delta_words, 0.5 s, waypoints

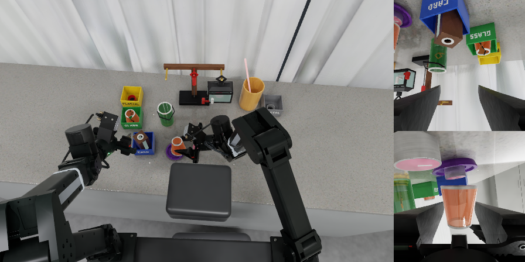R -64 854 370, -94 34 6, -12 -15 -98, 48. L -241 735 358, 24 64 73, -95 0 31, 49. Camera 920, 0 89 45, 100 0 0

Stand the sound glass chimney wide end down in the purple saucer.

R left 14 up 4 near 1 tipaway 9 ccw 6 tipleft 3 close 10 L right 0 tipaway 0 open 1
